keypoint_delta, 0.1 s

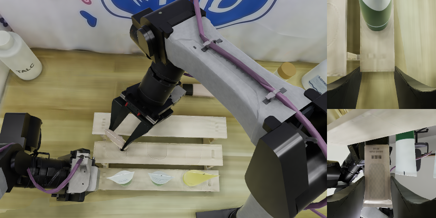R -49 485 108, -42 74 -52, 76 -2 -65, 36. L -120 617 36, 80 61 -3, -3 -2 -100, 48. Camera 658, 6 95 32, 100 -7 0

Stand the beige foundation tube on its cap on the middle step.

R502511501506493484490492499 L500500500500500512499500488
